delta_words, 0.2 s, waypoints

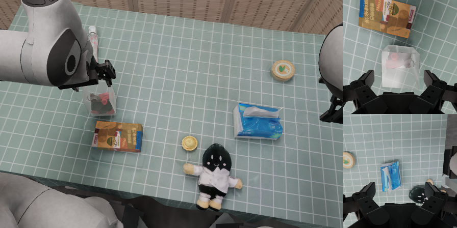R 330 515 252, 1 100 -1, -19 -1 -98, 85. L -227 680 376, 1 100 0, -99 0 -16, 85. Camera 827, 0 92 39, 100 0 0

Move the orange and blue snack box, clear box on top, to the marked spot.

L down 5 near 1 cw 1
